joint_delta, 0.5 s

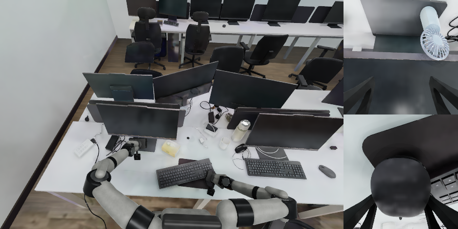R joints -56 72 -95 -115 -68 1 -36, 335 -229 34, 37 0 -93, 29 95 12, 63. L joints -88 55 -106 -87 -66 -6 -16, 508 304 193, 68 3 -73, -6 100 -1, 76. Camera -50 76 1176, 64 1 -77, 5 -100 3

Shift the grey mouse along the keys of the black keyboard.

R466518511465550484463496 L500500500500500500500501
